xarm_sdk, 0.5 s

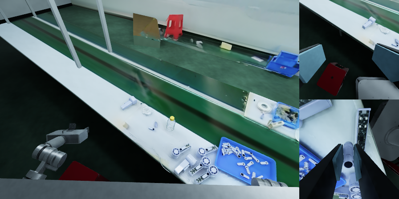R 182 -464 97, -1 -2 -100, -39 92 -2, 17. L 468 404 260, 72 1 -70, 4 -100 2, 82. Base. Camera 71 -1 962, 67 2 -74, 3 -100 0
right.set_servo_cartesian([182.2, -463.8, 97.0, -179.0, -0.8, -157.0])
right.set_gripper_position(176)
left.set_servo_cartesian([468.2, 404.2, 259.7, 178.1, -45.7, 3.6])
left.set_gripper_position(850)
base.move(0.0, 0.0, 0.0)

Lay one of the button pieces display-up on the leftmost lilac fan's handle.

right.set_servo_cartesian([139.5, -450.2, 109.2, -180.1, -0.4, -156.4])
right.set_gripper_position(121)
left.set_servo_cartesian([468.3, 404.0, 259.5, 178.1, -45.6, 3.6])
base.move(0.0, 0.0, -0.1)
